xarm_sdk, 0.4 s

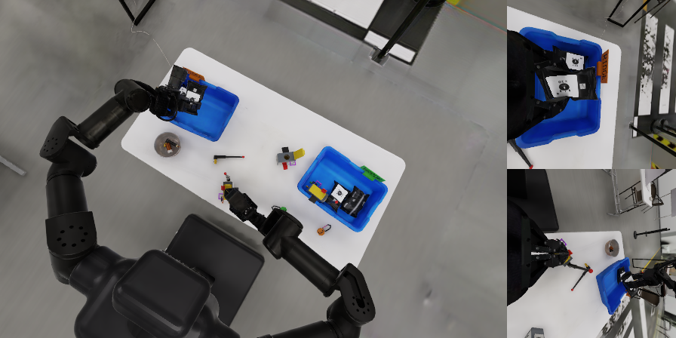R 312 54 120, 15 69 -70, 98 -22 0, 0. L 561 397 114, 45 5 -89, 12 -99 0, 61. Camera 292 -82 1152, 15 9 -98, 52 -85 0
right.set_servo_cartesian([312.3, 54.0, 120.1, -179.7, -45.3, 77.1])
right.set_gripper_position(0)
left.set_servo_cartesian([560.9, 397.2, 114.2, 179.7, -27.1, 6.7])
left.set_gripper_position(499)

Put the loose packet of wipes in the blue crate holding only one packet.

right.set_servo_cartesian([312.4, 53.9, 120.0, -179.7, -45.3, 77.1])
left.set_servo_cartesian([572.1, 391.4, 98.9, 179.6, -27.4, 6.1])
left.set_gripper_position(159)
